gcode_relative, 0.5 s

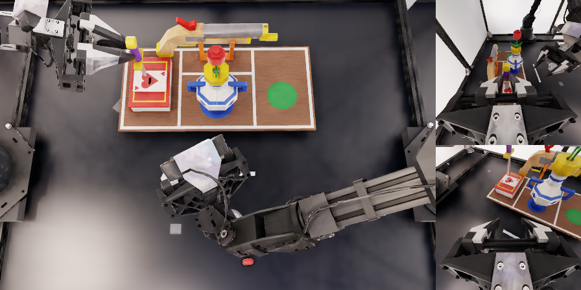R 25 54 81, 71 39 -58, 48 -88 0, 58. L 185 154 168, 1 -93 -36, -100 -1 -2, 13. Camera -131 -2 693, 27 1 -96, 0 -100 -1

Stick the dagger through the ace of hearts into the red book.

T1 G91 G1 X-0.5 Y0.0 Z-1.1 A0.0 B0.0 C0.0 S58.4
T2 G91 G1 X0.5 Y0.4 Z-1.5 A0.1 B-0.1 C-0.1 S0.5
